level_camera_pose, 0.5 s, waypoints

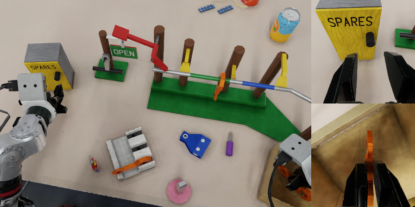R 313 629 133, -10 98 15, 81 0 59, 9. L -246 556 332, -4 42 90, 100 0 5, 32. Camera 662, 0 89 46, 100 0 0
R578657283490598515581500559009 L439639333496542590600500505032

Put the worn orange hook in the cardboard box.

R579658283490598515582499557000
